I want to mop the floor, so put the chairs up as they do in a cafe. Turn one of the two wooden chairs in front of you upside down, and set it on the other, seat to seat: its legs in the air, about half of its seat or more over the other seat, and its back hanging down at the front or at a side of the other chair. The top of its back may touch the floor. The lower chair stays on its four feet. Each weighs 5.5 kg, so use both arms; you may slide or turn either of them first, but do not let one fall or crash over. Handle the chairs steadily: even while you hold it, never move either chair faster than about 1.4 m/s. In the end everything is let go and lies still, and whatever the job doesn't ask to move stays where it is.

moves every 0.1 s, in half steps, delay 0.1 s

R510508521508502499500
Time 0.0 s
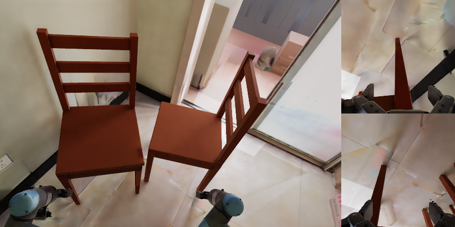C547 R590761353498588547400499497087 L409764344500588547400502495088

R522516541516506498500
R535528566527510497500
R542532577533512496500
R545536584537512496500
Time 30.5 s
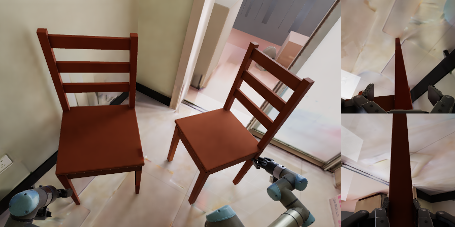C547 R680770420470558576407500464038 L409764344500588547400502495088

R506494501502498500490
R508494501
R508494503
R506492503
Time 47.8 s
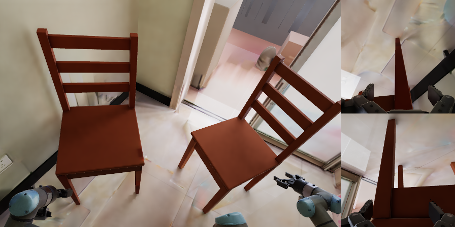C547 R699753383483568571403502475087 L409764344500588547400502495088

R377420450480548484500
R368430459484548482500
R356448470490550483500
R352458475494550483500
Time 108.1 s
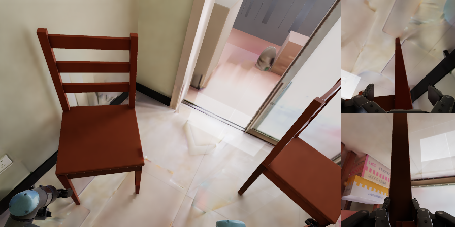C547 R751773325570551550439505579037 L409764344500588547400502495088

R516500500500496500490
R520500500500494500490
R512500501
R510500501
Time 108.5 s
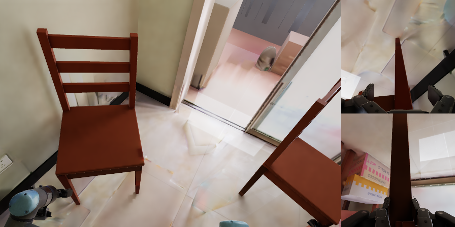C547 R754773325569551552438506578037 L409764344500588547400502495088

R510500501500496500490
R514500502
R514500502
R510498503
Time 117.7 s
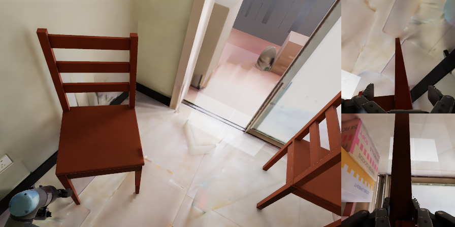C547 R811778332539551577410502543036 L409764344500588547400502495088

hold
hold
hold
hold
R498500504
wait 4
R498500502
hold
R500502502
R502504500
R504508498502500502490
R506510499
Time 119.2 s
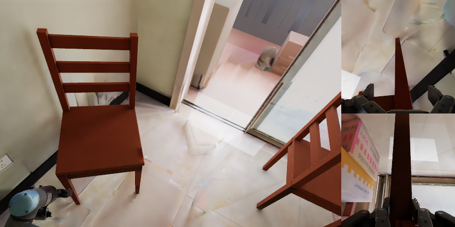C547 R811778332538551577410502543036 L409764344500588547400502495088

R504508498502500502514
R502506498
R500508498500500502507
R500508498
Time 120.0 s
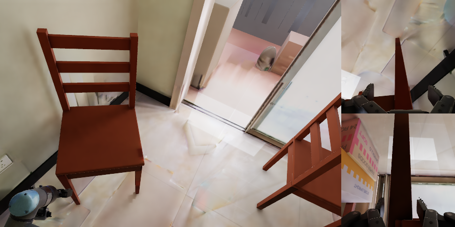C547 R811779332538550578410501543052 L409764344500588547400502495088

R487496472500502502535
R479476451498502500523
R461442435504502496521
R451424436509502495507
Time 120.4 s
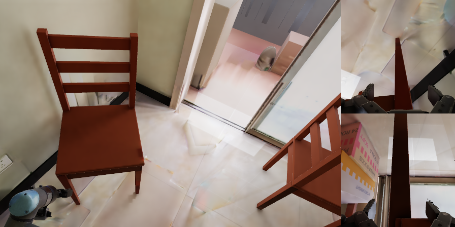C547 R808776326538550578410501543088 L409764344500588547400502495088

R434396464521504490500
R426380496526506487500
R416376527530506485500
R413380537528504487500
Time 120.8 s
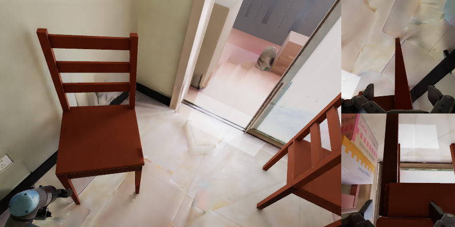C547 R795755323544535583411501546087 L409764344500588547400502495088

R410388544528502487500
R406390552526502487500
R402394551526502487500
R400396551523502489500
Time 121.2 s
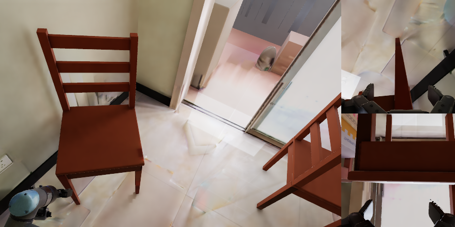C547 R779735332547517587412501547087 L409764344500588547400502495088

R396402549523500489500
R394402548524500487500
R390406546526500487500
R390406546526500487500
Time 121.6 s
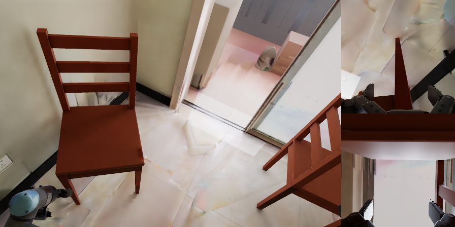C547 R760717341547499588412502547087 L409764344500588547400502495088

R388408546528498487500
R388408546530496485500
R386410546532494483500
R386412546534494484500
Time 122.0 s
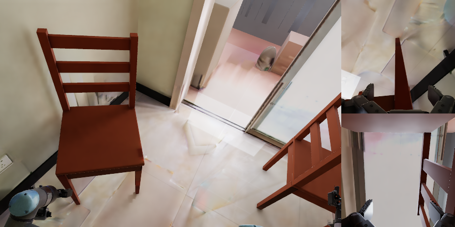C547 R740700349544479587411502546087 L409764344500588547400502495088

R395418553536494484500
R405424558536494486500
R431440561532494487500
R447450556527496491500
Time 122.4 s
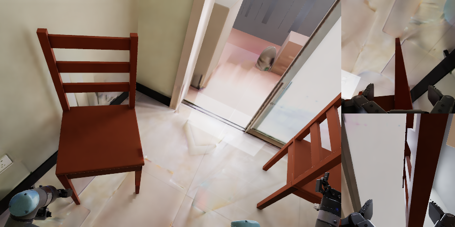C547 R722686359538456582409501542087 L409764344500588547400502495088

R478476534517498496500
R494494513506500499500
R504504498
R504502498
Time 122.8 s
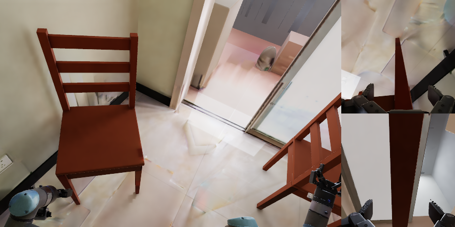C547 R718683363535450579409501541087 L409764344500588547400502495088

R504502498
R504502498
R504502498
R504502498
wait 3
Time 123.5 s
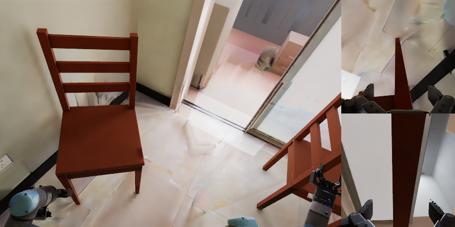C547 R719683363536450579409500542087 L409764344500588547400502495088

hold
R505492513500500500491
R509482527500500500491
R512474540502500500478
R509472541502500500486
R508476537500500500474
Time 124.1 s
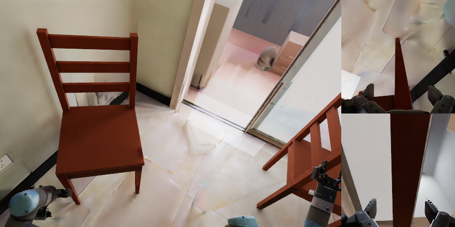C547 R721680368536450578409500542064 L409764344500588547400502495088

R506478533500500500487
R504486521500500500481
R501492512500500500493
R500498504500500500491
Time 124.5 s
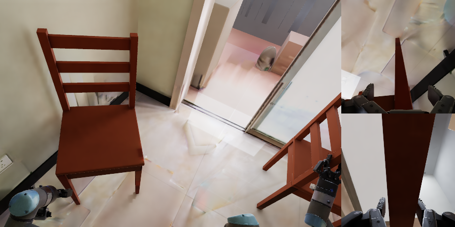C547 R723677372537450578409500542045 L409764344500588547400502495088

hold
R498498502500498500493
R496500502
R496500500500498500493
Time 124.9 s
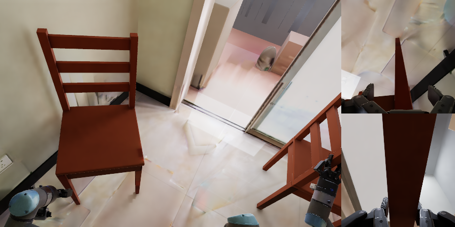C547 R722677373536450579409500542038 L409764344500588547400502495088

hold
R500500498500500500494
R500500498500500500494
R500500498500500500494
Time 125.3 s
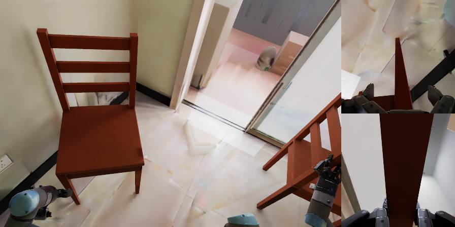C547 R722677373536450579409500542037 L409764344500588547400502495088

hold
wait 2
R500500498500500500463
hold
hold
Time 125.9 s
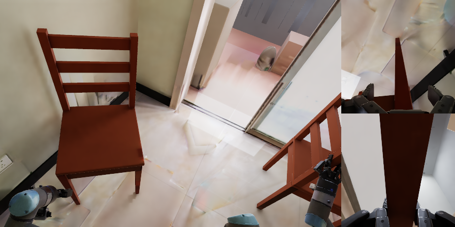C547 R722677373536450579409500542037 L409764344500588547400502495088

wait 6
R500502498
hold
R498502498
hold
R496502500
R496500502
R492500503498500498490
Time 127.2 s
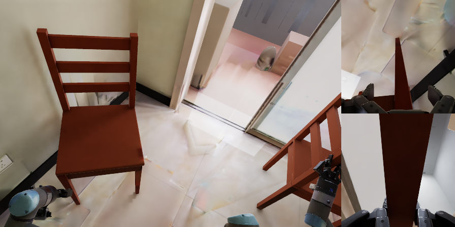C547 R722677373537450578409499542037 L409764344500588547400502495088

R489500505
R485500506
R481498508
R477498511498498496490
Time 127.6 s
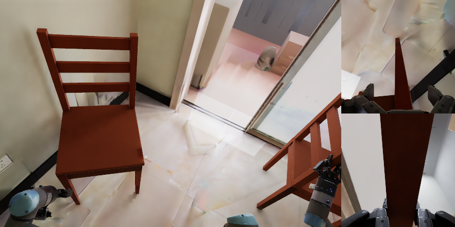C547 R721677373537450578409500542037 L409764344500588547400502495088

R477498511
R472498513499498494490
R473498511
R468498513496498496490
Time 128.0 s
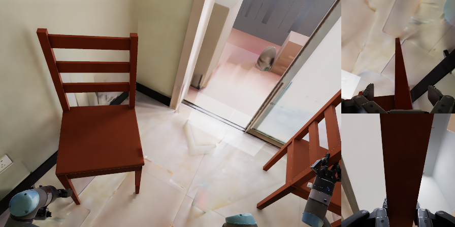C547 R718677375535450579409502542037 L409764344500588547400502495088

R468498513496500496490
R466498516497500494490
R464496516499498494490
R464498516499498494490
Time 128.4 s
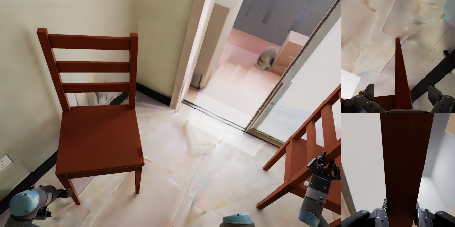C547 R714677376535450579410505543037 L409764344500588547400502495088

R460498518496498496490
R468498513
R473498511498498496490
R470498513499498494490
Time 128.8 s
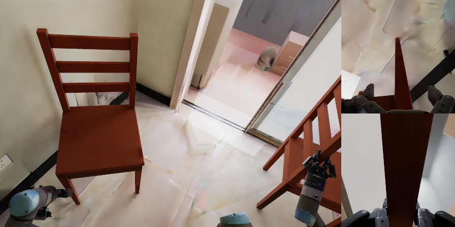C547 R710678378534450580410507542037 L409764344500588547400502495088

R470498513
R470500513
R468500513498498496490
R473500511
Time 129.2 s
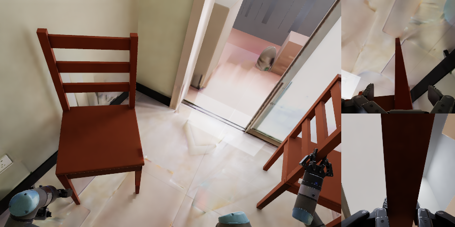C547 R705678380532450580410509542037 L409764344500588547400502495088

R473500511
R470500513498500496490
R462502516497500494490
R462502516497500494490
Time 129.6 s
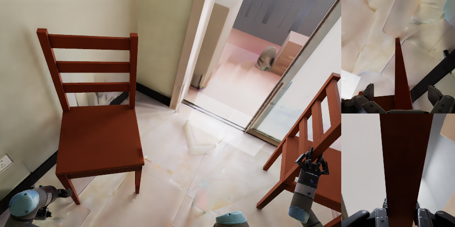C547 R701678382531450581410512542037 L409764344500588547400502495088

R462502516497498494490
R462502516497498494490
R475500511
R473502511
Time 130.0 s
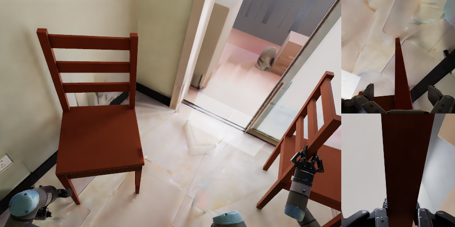C547 R696679385529451582411516542037 L409764344500588547400502495088

R471502511498500496490
R462504516
R462504516497498494490
R475502511
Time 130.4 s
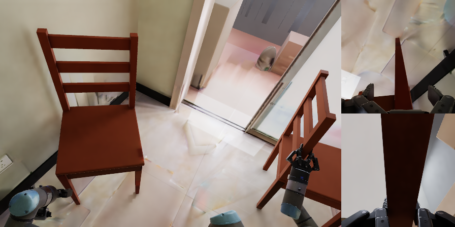C547 R692680387529451582411518542037 L409764344500588547400502495088

R475502509
R475502509498500496490
R473504511
R477502509
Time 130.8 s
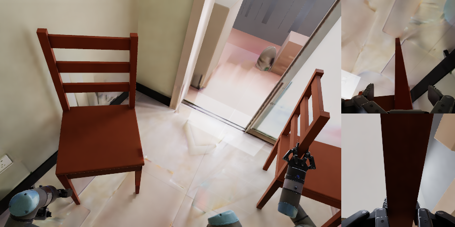C547 R688681388527451583411520541037 L409764344500588547400502495088

R479502508498498498490
R477502509
R481502508498498496490
R481502508
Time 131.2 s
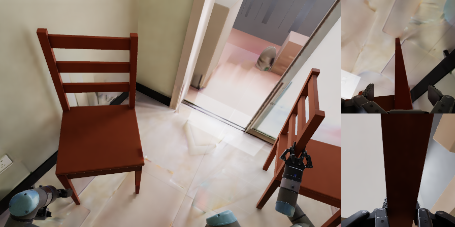C547 R685681390527451583411522541037 L409764344500588547400502495088

R483504506
R481506508
R483504506498500498490
R485504506
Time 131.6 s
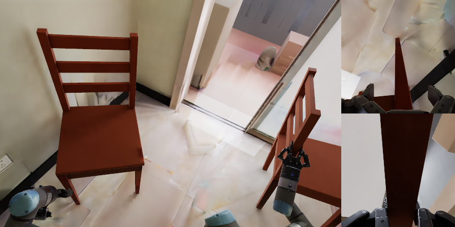C547 R683682391526451583412523541037 L409764344500588547400502495088

R492502503
R491502505
R492502503
R489502505500498498490
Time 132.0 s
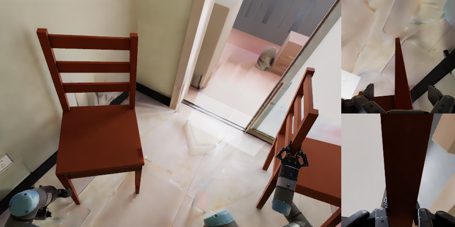C547 R682682391526451583412524541037 L409764344500588547400502495088

R487502505
R489502505
R491502505
R491502505498500498490
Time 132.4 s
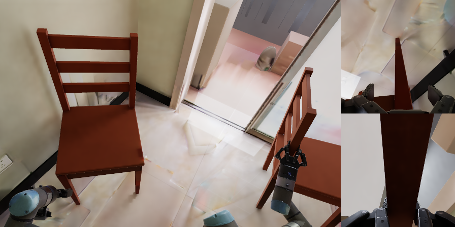C547 R681682392525451583412524541037 L409764344500588547400502495088

R491502505
R492502503
R492502503
R492504503
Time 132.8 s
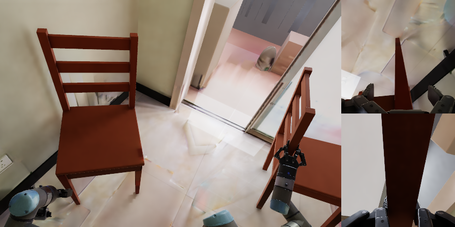C547 R680682392525451584412525541037 L409764344500588547400502495088

R492504503
R492502503
R494502503
R494502503
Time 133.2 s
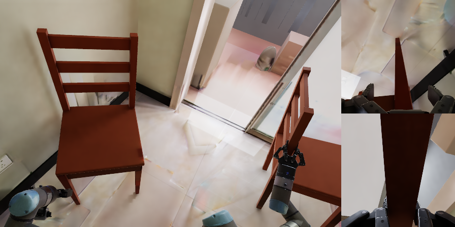C547 R679683392525451584412525541037 L409764344500588547400502495088

R494502503
R494502503
R496502504
R496502502
R496502502
R496502502
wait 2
R498500502
hold
R496502504498498498490
R494502503
R487504507
